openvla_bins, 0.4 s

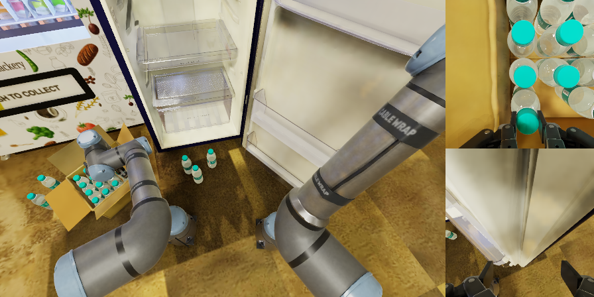R 466 -71 467, 3 5 100, 100 6 -3, 88. L -487 127 1005, 1 53 85, -76 -55 35, 30. Camera 1087, -1 -53 -85

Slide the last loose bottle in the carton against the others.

128 128 128 128 128 128 255 128 129 131 128 128 128 57
